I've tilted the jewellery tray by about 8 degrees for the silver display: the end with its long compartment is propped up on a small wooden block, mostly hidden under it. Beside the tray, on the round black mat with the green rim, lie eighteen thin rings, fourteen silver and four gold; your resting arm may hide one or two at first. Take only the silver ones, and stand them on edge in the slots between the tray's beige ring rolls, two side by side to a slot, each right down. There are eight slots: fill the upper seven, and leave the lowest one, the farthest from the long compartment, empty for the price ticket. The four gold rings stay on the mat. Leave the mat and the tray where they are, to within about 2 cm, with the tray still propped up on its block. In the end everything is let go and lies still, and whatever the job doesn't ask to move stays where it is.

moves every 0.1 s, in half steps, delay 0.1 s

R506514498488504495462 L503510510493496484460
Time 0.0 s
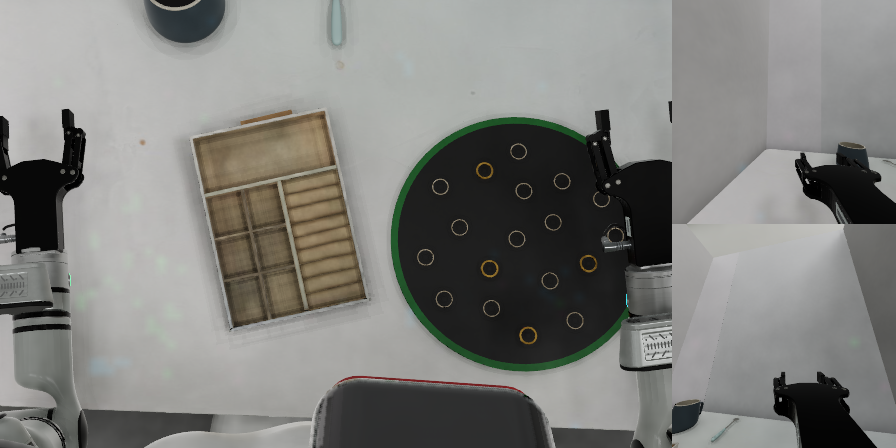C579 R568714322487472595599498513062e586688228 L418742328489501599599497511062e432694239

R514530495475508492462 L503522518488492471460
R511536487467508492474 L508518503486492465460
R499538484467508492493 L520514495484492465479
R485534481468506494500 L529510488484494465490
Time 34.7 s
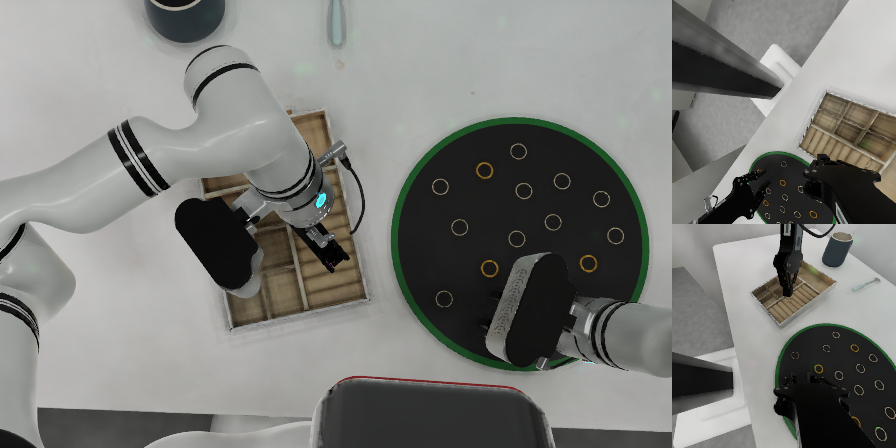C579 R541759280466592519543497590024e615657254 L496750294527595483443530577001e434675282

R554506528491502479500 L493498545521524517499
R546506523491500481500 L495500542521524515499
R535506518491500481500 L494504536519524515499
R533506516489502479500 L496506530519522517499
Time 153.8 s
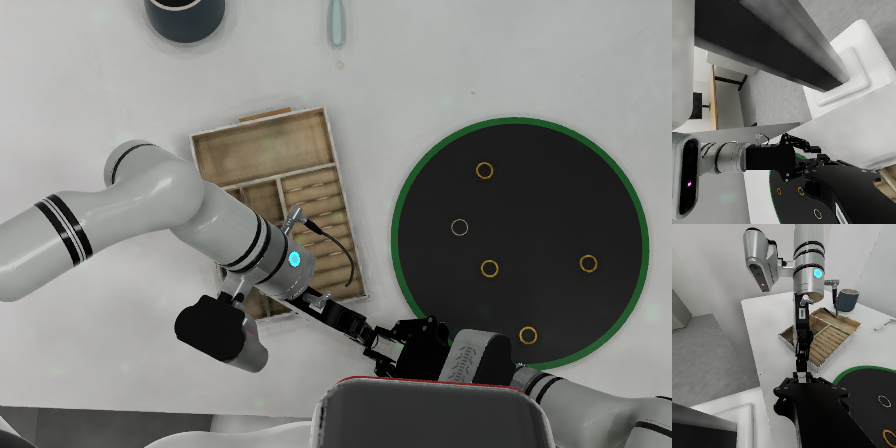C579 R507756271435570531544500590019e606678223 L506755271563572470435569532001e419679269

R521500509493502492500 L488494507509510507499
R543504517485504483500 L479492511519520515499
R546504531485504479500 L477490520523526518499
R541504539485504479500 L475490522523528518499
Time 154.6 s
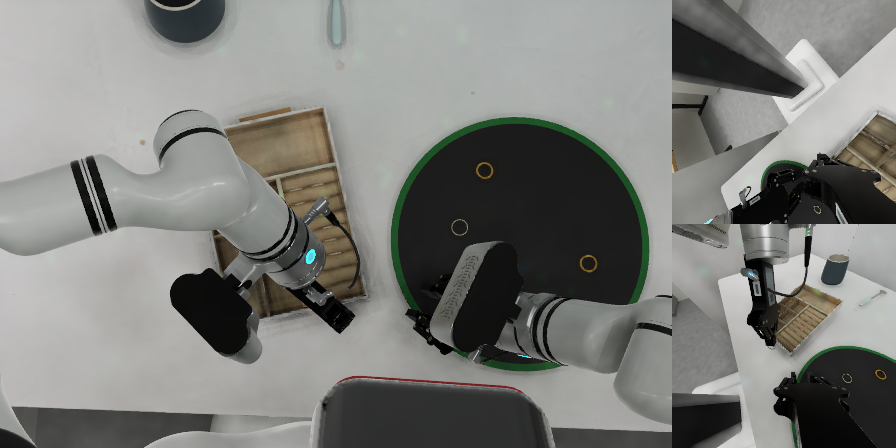C579 R521758283454587520550506586024e607673245 L499753277539589476437545563001e423671282

R531506548487508479500 L482494527523526518499
R527506548487508479500 L486494529523526518499
R521506541487506479500 L488496527523528516499
R516508535487508479500 L488496527523526516499e539492519
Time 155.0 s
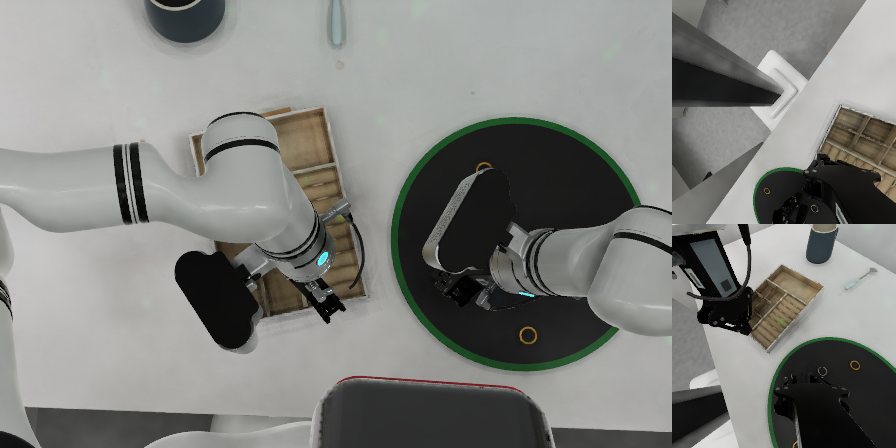C579 R528759293470594513556506583024e601669259 L495752282522596485446525580001e430666288

R512508525489508479500 L490500527523526516499e543496515
R510506523489508479500 L492504525523526516499
R505506516489510481500 L495508520523526518499
R503506514489510481500 L497510516523528518499
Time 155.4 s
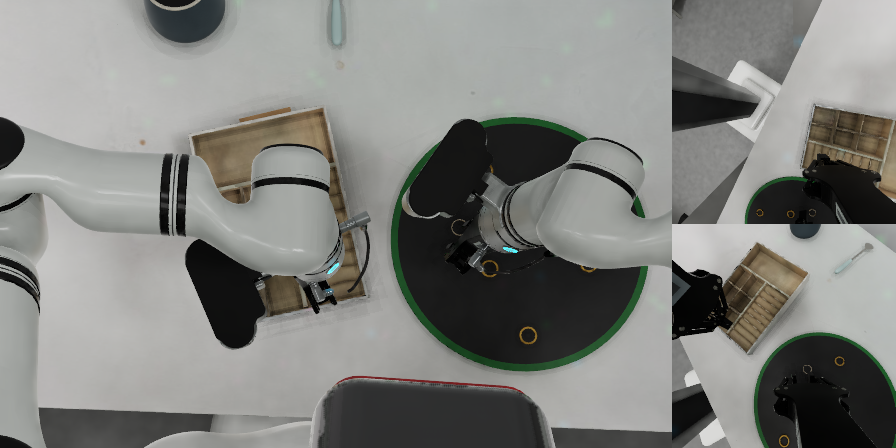C579 R532761300486599507563503578024e590666270 L491753288508600499460504591001e438665291

R503506508489508483500 L503510510519524515499
R501506508491508485500 L504510506517520511499
R500508502493504488500 L504512502511514507499
R496510502496502494500 L504510500506508506499
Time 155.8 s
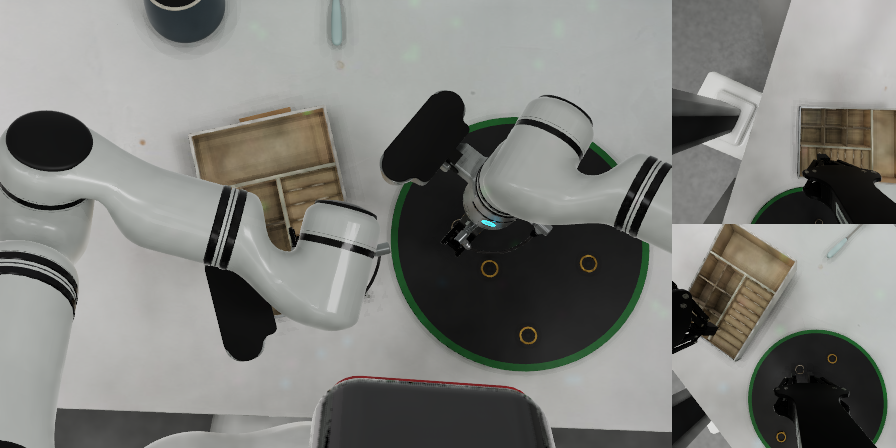C579 R534762303499600501568500573024e580664275 L491756290498599511475489596001e447665292

R498508500 L502506502504504504499
R496508498 L502506500
R496512496 L500510500
R496510496 L502508500
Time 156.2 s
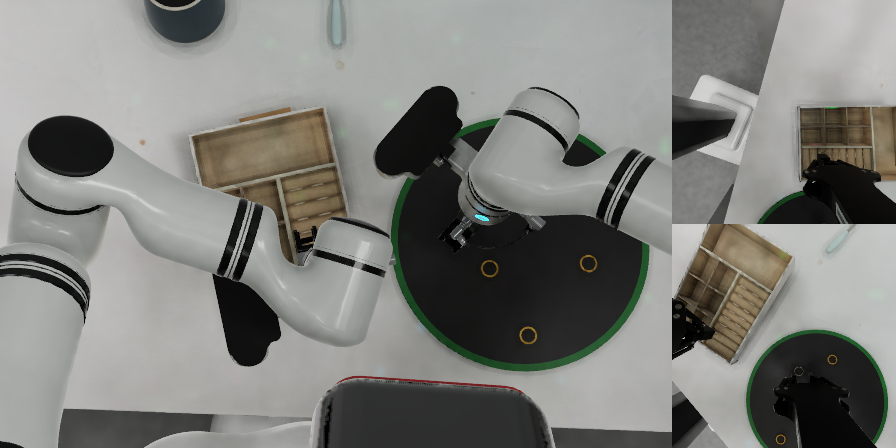C579 R534764303500600500569500573024e577664276 L491757290497599514478486597001e450666292

R498504494 L502504498
R498502494
R500502496
R500502496
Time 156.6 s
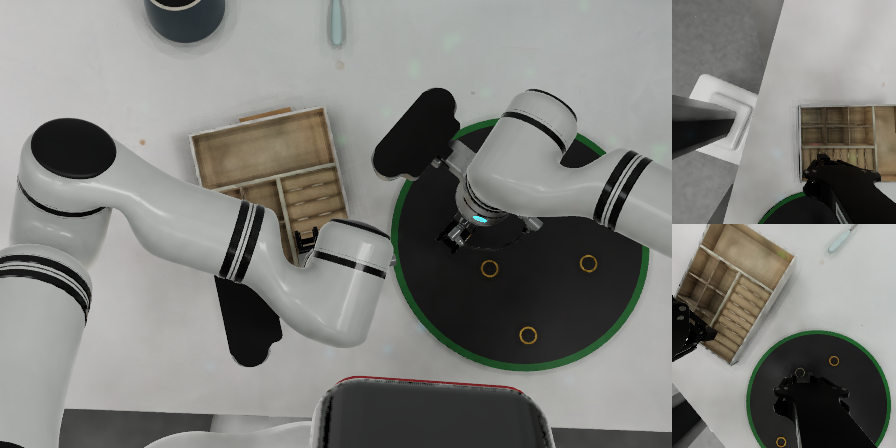C579 R533764303500600500568500573024e576665276 L491758290497599514478486597001e450666291

R500502496
R500502496
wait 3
R500502500
R500504500 L500502502
R500506500 L500504502
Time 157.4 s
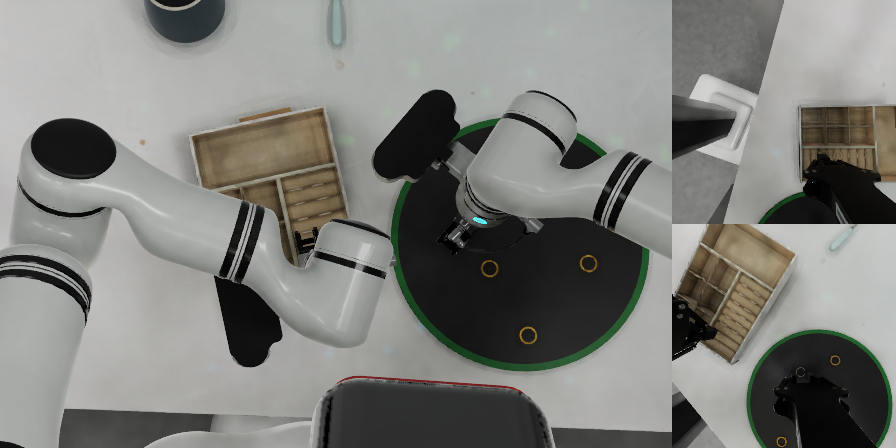C579 R533765303500600500568500573024e576665275 L491758290497599514478486597001e450666291

R500506500 L500504500
R500506500 L500504500
R500504500 L500506500
R500504500 L500506502
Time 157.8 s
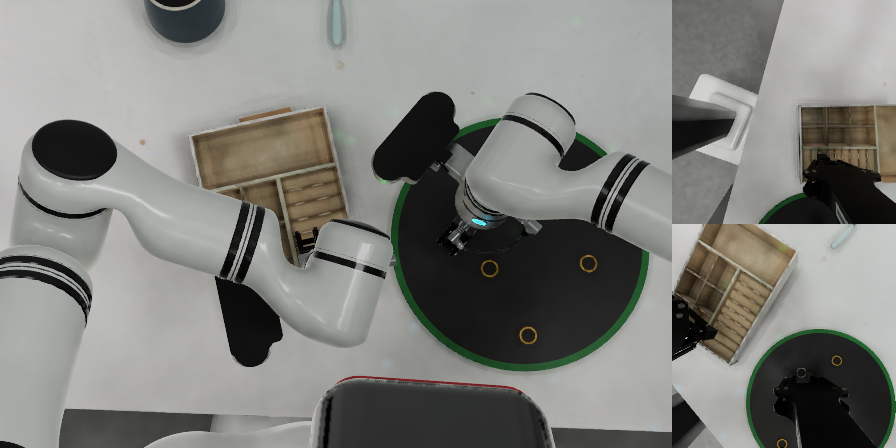C579 R533766302500600499568500573024e576665275 L491759290497599514478486597001e450667291

R502506502 L500504500
R502504502
Re496494506
hold
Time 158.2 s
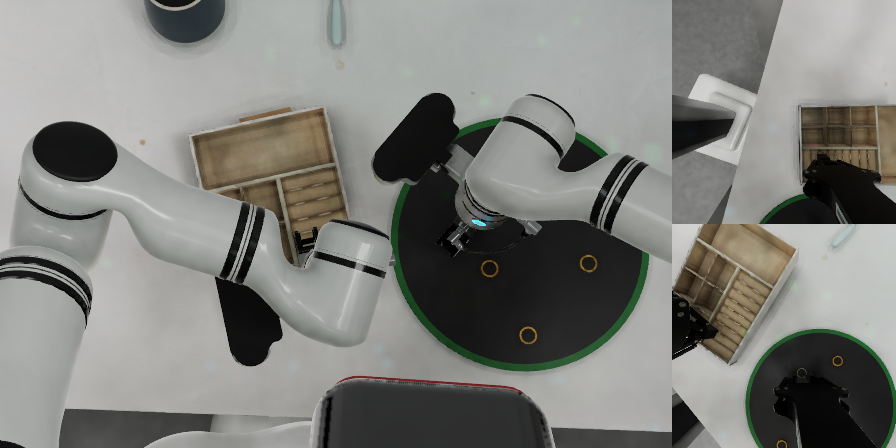C579 R533766302500600500568500573023e576666275 L491760290497599514478486597001e450667291

hold
R500502500500502498495 L500506500500500500506
R500502500500502498495 L500512502
R500504500500500500492 L500514502
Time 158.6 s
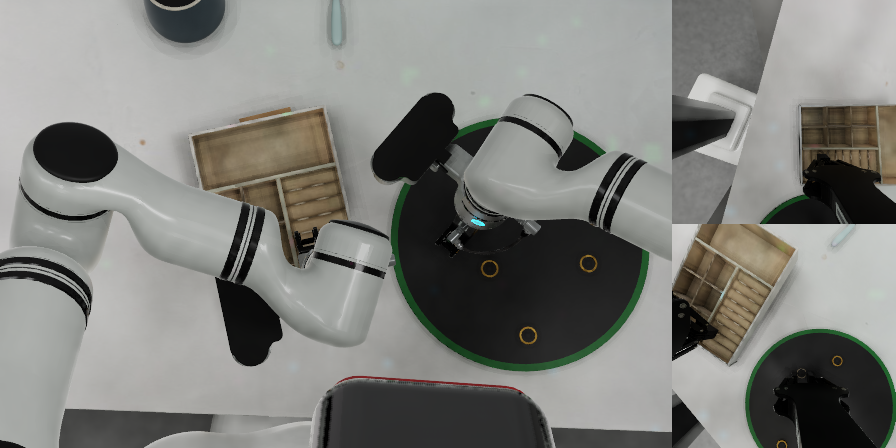C579 R533767302501600499568500573020e575665276 L491761290497599514478486597001e450667291

R502504502500500500493 L500512502
R502502502500500500494 L500506500
R502502502500502500495
R502502502500502500495
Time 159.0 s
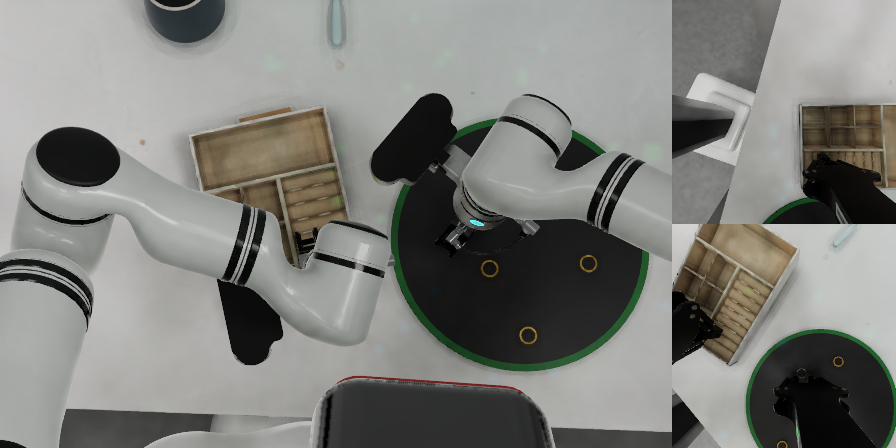C579 R533767302501600499568500573018e575665276 L491762290497599514478486597002e450668290

R502502502500502500506
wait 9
R502490502502498506500 L500496500500500500514
R502478502507494512500 L500492498500500500508
R493472488509490517500 L502474498495494492505
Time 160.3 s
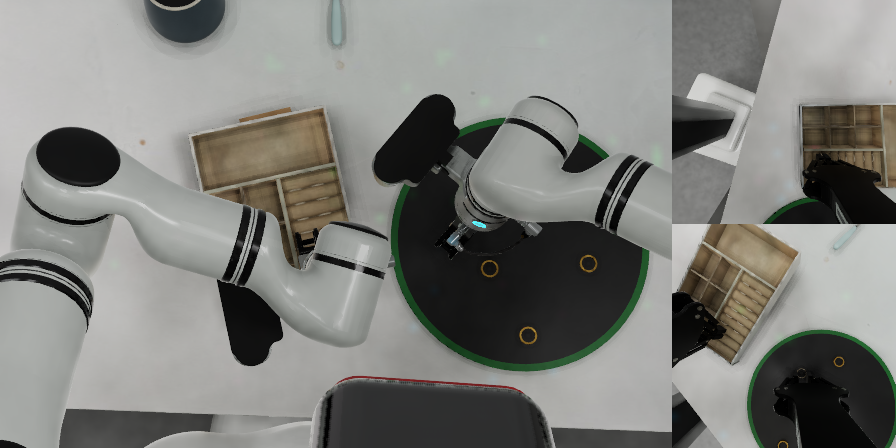C579 R532765302497600500567502574018e578665275 L491762290497599514478486597007e449668290

R484474475511490521500 L502456498491490485500
R476482464512490523500 L496462500487484481500
R476488464513490521500 L496474498483482479500
R473490460513490521500 L498480494483482479500
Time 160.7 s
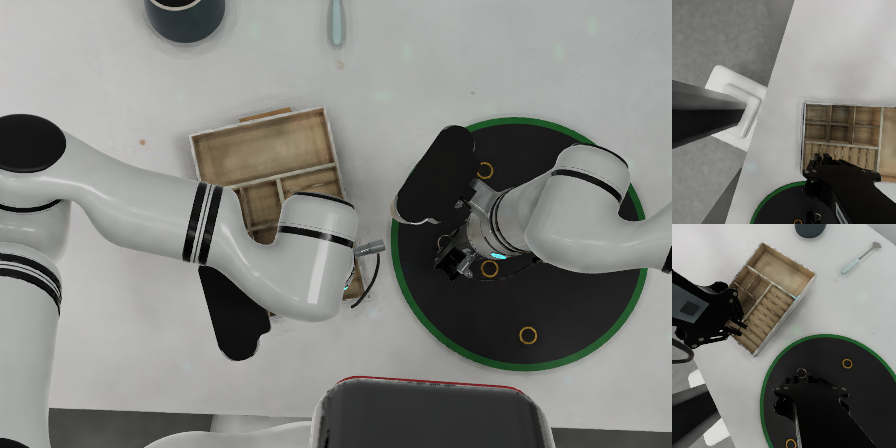C579 R528761296482598507560505580018e591667269 L493755288508600506470497595010e441665291

R471492460514492523500 L499482492483482479500
R471494460513492521500 L503484486481482481500
R471494460513492521500 L505486484481482481500
R469492460513494521500 L509490481481482481500
